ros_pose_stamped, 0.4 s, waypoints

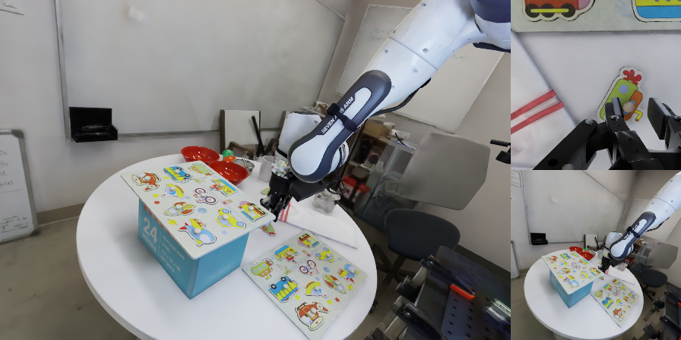R 581 -57 42, -1 -1 -100, 2 100 -1, 31. Camera 254 499 485, 56 -72 -42, -69 -68 24
pose: {position: {x: 0.5813, y: -0.0573, z: 0.0422}, orientation: {x: -0.010, y: -1.000, z: 0.004, w: 0.007}}
gripper: {position: 0.0309}

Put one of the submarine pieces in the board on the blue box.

pose: {position: {x: 0.5881, y: -0.0589, z: 0.0196}, orientation: {x: -0.002, y: -1.000, z: 0.000, w: 0.003}}
gripper: {position: 0.0308}
